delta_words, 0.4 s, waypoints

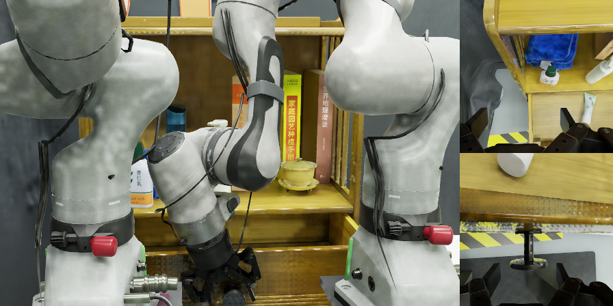R 7 507 991, 32 91 25, 93 -35 7, 71. L -275 25 1143, -4 87 48, 100 2 4, 88. Camera 416, 0 22 98, 100 0 0

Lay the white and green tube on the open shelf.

R left 8 up 107 away 11 tipnear 4 cw 5 tipright 1 open 4
